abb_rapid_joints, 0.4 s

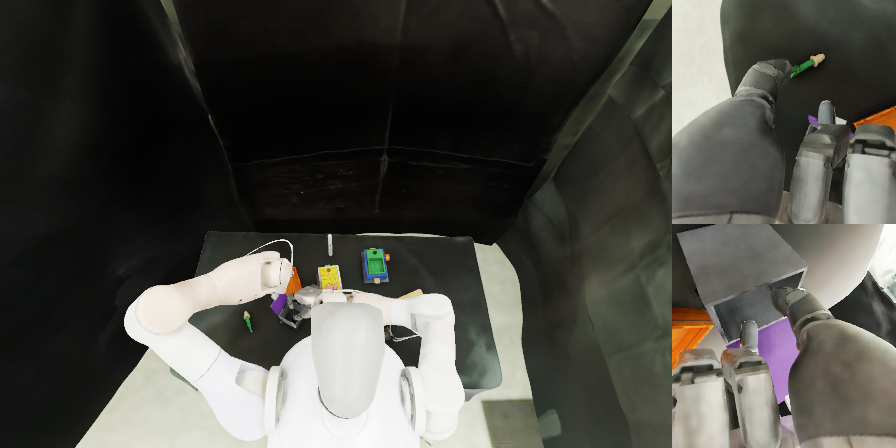R joints 69 -17 -12 91 -88 -3 -27, 347 176 73, -19 46 -87, -93 -37 0, 27, tips -46 -78 199, -42 -112 197, -22 -78 97, -3 -80 91, 16 -85 80. L joints 149 -44 -60 121 -126 36 33, 356 277 245, 7 77 -63, 49 -58 -65, 44, tips -48 71 197, -46 125 198, -25 78 97, -3 80 93, 15 86 83. Camera -113 10 1352, 56 0 -83, 0 -100 -1
T_ROB_R: MoveAbsJ [69.4,-17.4,-11.7,91.4,-88.1,-3.5,-27.3], vmax, fine, tool0;
T_ROB_R: g_MoveTo 27.3;
T_ROB_R: Set_thumb [-45.6,-78.5,198.7];
T_ROB_R: Set_index [-42.2,-112.5,197.2];
T_ROB_R: Set_middle [-21.8,-78.3,97.4];
T_ROB_R: Set_ring [-2.6,-79.8,90.8];
T_ROB_R: Set_little [15.7,-85.5,80.3];
T_ROB_L: MoveAbsJ [149.4,-44.1,-60.0,120.6,-126.1,36.2,32.6], vmax, fine, tool0;
T_ROB_L: g_MoveTo 44.1;
T_ROB_L: Set_thumb [-47.6,70.9,197.3];
T_ROB_L: Set_index [-45.9,125.1,198.0];
T_ROB_L: Set_middle [-24.7,78.4,97.3];
T_ROB_L: Set_ring [-2.9,80.1,93.4];
T_ROB_L: Set_little [15.0,85.5,83.0];

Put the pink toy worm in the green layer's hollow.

T_ROB_R: MoveAbsJ [72.1,-18.9,-9.6,95.9,-85.6,-0.8,-30.3], vmax, fine, tool0;
T_ROB_R: g_MoveTo 30.1;
T_ROB_R: Set_thumb [-45.6,-78.6,198.7];
T_ROB_R: Set_index [-42.1,-112.3,197.2];
T_ROB_L: g_MoveTo 46.0;
T_ROB_L: Set_thumb [-47.5,71.2,197.3];
T_ROB_L: Set_index [-45.8,125.0,197.9];
